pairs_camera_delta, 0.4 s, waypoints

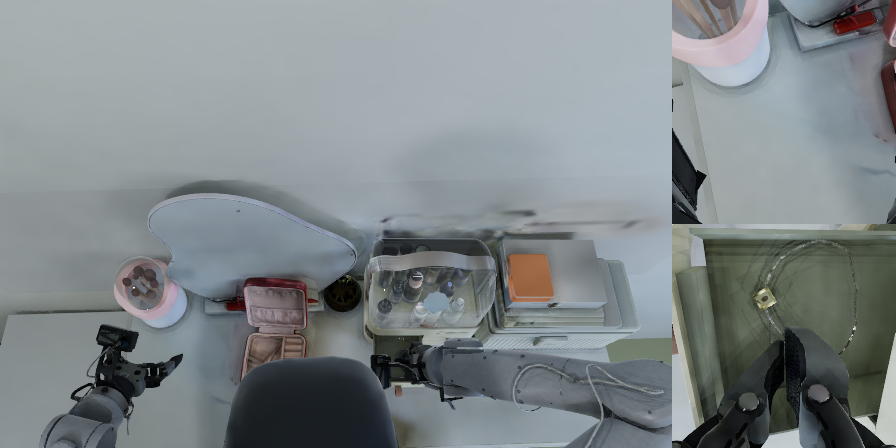R 153 313 1198, -35 20 92, -1 -98 21, 0. L -383 259 1099, 19 -44 88, 98 19 -11, 121. Camera 1299, 0 -45 -89

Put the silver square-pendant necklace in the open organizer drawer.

R: position x=-1 y=-1 z=+0 rotation rx=+0.8 ry=+0.0 rz=-0.1 grip=+18
